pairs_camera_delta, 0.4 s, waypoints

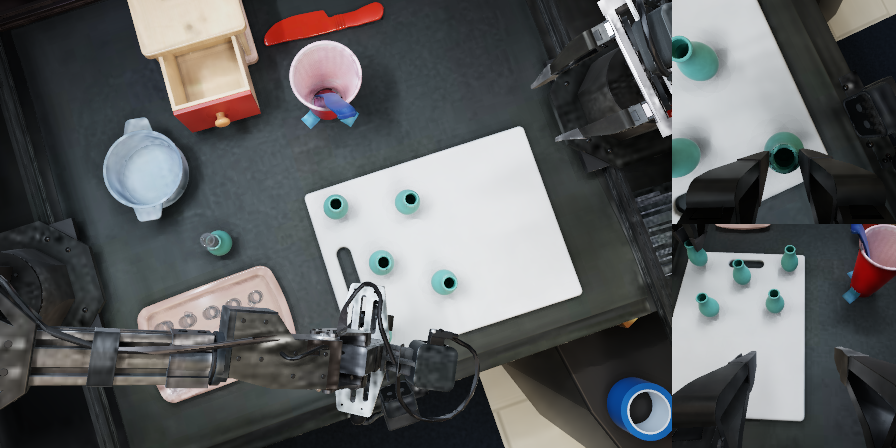R 245 -130 547, -70 35 62, -39 -92 8, 61. L 61 157 669, 34 13 93, -12 99 -9, 24. Camera 753, 0 -9 -100

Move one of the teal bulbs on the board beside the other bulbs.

R: position x=+0 y=+0 z=+0 rotation rx=-0.1 ry=+0.0 rz=+0.0 | L: position x=-13 y=-95 z=-69 rotation rx=-0.1 ry=+1.8 rz=-0.4 grip=-11
